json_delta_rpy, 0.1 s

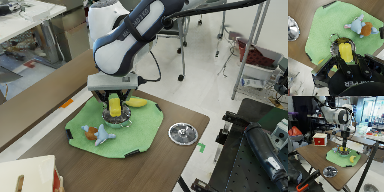R 702 -1 72, 0 0 -100, 79 61 0, 40. Camera 300 456 620, 41 -65 -64, -85 -53 0

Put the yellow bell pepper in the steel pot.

{"arm": {"position": {"x": 0.3, "y": 0.1, "z": -8.9}, "rotation": {"roll": 0.0, "pitch": -0.1, "yaw": 0.1}, "grip": 0.00}}
